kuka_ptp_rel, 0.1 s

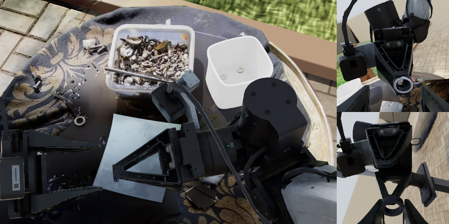R joints 31 100 42 54 -74 71, 229 22 192, -27 96 -2, 26 5 -96, 21. L joints -22 80 17 69 59 15, 225 66 199, 16 -99 5, -93 -17 -34, 49. Camera 14 -54 699, 51 5 -86, 8 -100 -1

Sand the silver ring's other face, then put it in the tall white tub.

R: PTP_REL {A1 -0.02, A2 -1.84, A3 0.49, A4 -7.61, A5 2.21, A6 -2.68}
R: GRIP(15.2)
L: PTP_REL {A1 1.28, A2 0.35, A3 1.00, A4 -4.43, A5 1.20, A6 2.79}
L: GRIP(49.9)
